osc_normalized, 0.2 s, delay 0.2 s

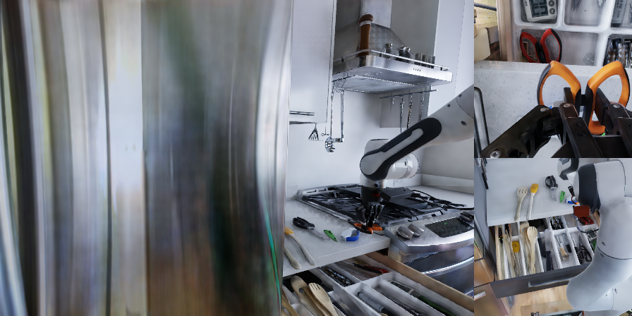R 605 -57 75, 7 -2 -100, -11 99 -2, 26. Camera -43 724 427, 94 -33 -10, -33 -94 2

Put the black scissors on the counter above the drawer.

[0.127, -0.002, 0.003, 0.001, -0.004, -0.004, 1.00]
